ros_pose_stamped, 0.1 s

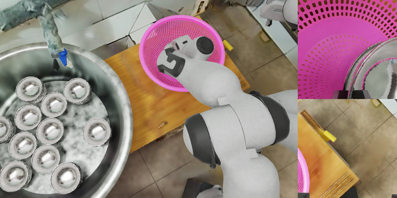R 39 -511 343, -1 -1 -100, -99 -13 1, 78. L 341 -388 66, 24 -19 -95, 74 -61 30, 3. Camera 313 110 995, 11 -27 -96, -93 -37 0
right_pose: {position: {x: 0.0391, y: -0.5106, z: 0.3428}, orientation: {x: 0.751, y: -0.660, z: 0.000, w: 0.009}}
right_gripper: {position: 0.0780}
left_pose: {position: {x: 0.3405, y: -0.3876, z: 0.0663}, orientation: {x: 0.894, y: 0.422, z: 0.069, w: 0.137}}
left_gripper: {position: 0.0029}

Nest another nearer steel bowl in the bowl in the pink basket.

left_pose: {position: {x: 0.3428, y: -0.3918, z: 0.0640}, orientation: {x: 0.894, y: 0.418, z: 0.068, w: 0.147}}
left_gripper: {position: 0.0000}
